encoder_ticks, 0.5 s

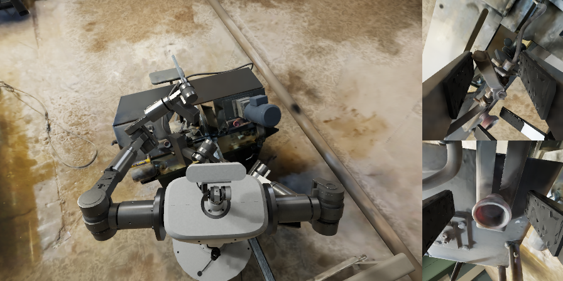R joints 138 -115 -135 -78 8 74 119, 448 224 715, 59 55 -60, -57 -24 -78, 64. L joints -152 -100 148 -72 -48 116 -25, 549 135 762, -1 7 -100, -65 -76 -5, 40. Camera -172 23 1875, 48 -2 -88, -4 -100 0
3614,737,508,1162,2137,2893,3397,64,323,906,3732,1225,1506,3363,1763,40

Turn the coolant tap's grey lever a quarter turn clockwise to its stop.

3644,736,482,1184,2167,2876,3430,63,327,899,3723,1234,1515,3368,1770,38
